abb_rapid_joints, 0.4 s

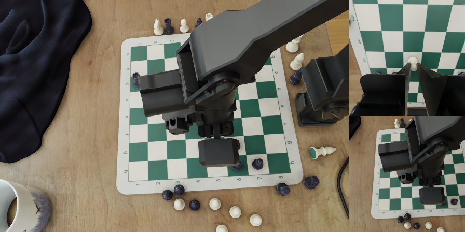R joints 8 80 40 -51 0 7, 196 27 34, 0 0 -100, 2 -100 0, 9. Camera 221 204 563, 9 -35 -93, -99 1 -10
MoveAbsJ [7.9,79.6,40.2,-50.8,0.1,6.6], vmax, fine, tool0;
g_MoveTo 8.6;

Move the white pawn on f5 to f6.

MoveAbsJ [8.3,75.4,40.0,-54.7,0.1,7.0], vmax, fine, tool0;
g_MoveTo 0.0;
